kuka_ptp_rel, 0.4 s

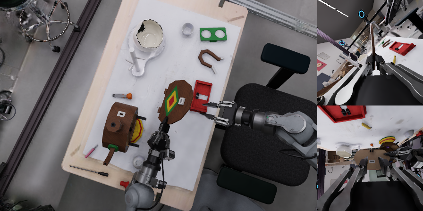R joints 33 -45 -85 123 -117 12 28, 329 -419 184, 80 33 -50, -34 94 7, 35. L joints 42 -81 26 -92 20 -5 18, 411 -310 155, 34 -94 -8, -72 -21 -66, 6. Camera 399 -233 1037, 8 -11 -99, -78 -62 1

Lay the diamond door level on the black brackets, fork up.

R: PTP_REL {A1 1.80, A2 3.51, A3 -3.07, A4 -0.63, A5 0.26, A6 -0.17, A7 -3.60}
R: GRIP(36.3)
L: PTP_REL {A1 -0.37, A2 0.42, A3 0.91, A4 -0.01, A5 -11.32, A6 3.31, A7 -0.83}
L: GRIP(0.0)
